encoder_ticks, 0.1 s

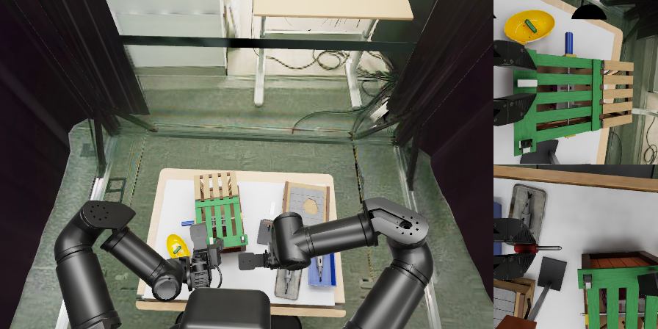R joints -102 -40 116 -138 -89 68 -20, 303 -122 177, 21 4 -98, 97 11 22, 15. L joints -98 32 -144 -145 119 -50 81, 336 97 181, 50 7 -87, 15 -99 1, 37. Camera 65 -44 1292, 47 2 -88, 4 -100 0
882,1595,3368,476,1035,2818,1826,15,938,2413,414,398,3399,1476,2973,37

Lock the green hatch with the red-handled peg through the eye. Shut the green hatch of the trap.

886,1629,3362,497,1009,2828,1798,8,896,2392,383,365,3417,1438,2970,38
